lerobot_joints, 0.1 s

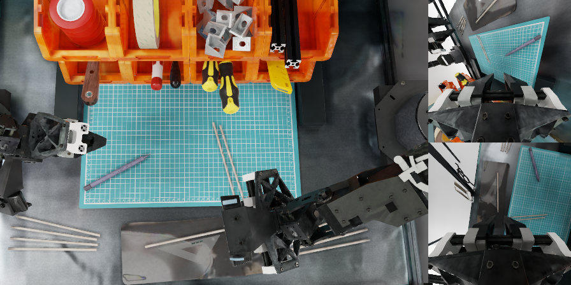R joints 28 5 25 -15 35 30, -182 -72 129, -8 46 -88, 99 17 0, 19. L joints -15 -29 63 37 18 51, -38 177 134, 0 -68 -74, 15 73 -67, 23. Camera -167 8 791, 19 -5 -98, -3 -100 5
{"right_j1.pos": 28.4, "right_j2.pos": 4.9, "right_j3.pos": 24.9, "right_j4.pos": -14.9, "right_j5.pos": 34.6, "right_j6.pos": 29.5, "right_grip.pos": 33, "left_j1.pos": -15.2, "left_j2.pos": -29.2, "left_j3.pos": 62.9, "left_j4.pos": 36.9, "left_j5.pos": 18.2, "left_j6.pos": 51.4, "left_grip.pos": 41}

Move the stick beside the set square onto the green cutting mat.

{"right_j1.pos": 28.4, "right_j2.pos": 4.6, "right_j3.pos": 25.0, "right_j4.pos": -15.0, "right_j5.pos": 34.5, "right_j6.pos": 29.5, "right_grip.pos": 32, "left_j1.pos": -17.3, "left_j2.pos": -24.9, "left_j3.pos": 60.8, "left_j4.pos": 37.4, "left_j5.pos": 20.5, "left_j6.pos": 59.0, "left_grip.pos": 40}
